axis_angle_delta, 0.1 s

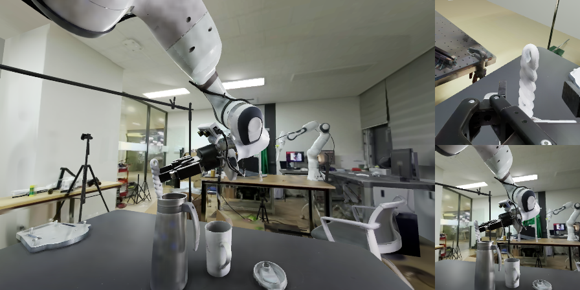R 509 35 295, -64 69 -33, 69 71 15, 66. Camera 190 -279 344, 91 42 8, 42 -91 1

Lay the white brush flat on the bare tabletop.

position: -1.5 0.5 -0.4; rotation: -0.46 -0.85 0.24 2.5
